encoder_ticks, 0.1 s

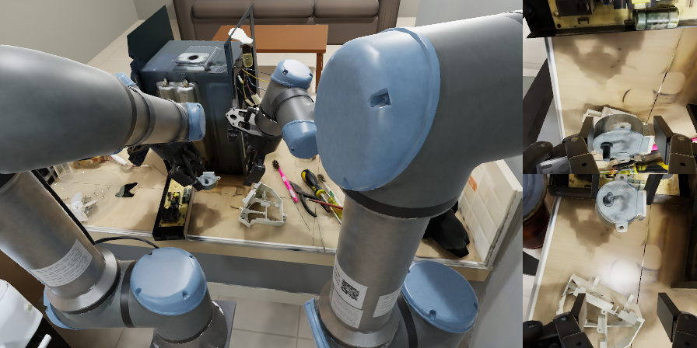R joints 109 -93 128 -138 -69 -78, 357 138 138, 9 40 -91, 98 12 15, 64. L joints 95 -99 134 -124 -117 -89, 349 258 119, 2 -46 -89, 100 6 0, 54. Camera -334 -11 746, 74 12 -66, 10 -99 -7
3285,990,3507,475,1259,1158,64,3131,927,3573,637,714,1035,54

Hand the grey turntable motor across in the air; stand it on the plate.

3168,910,3651,335,1281,968,64,3210,953,3547,630,758,970,13
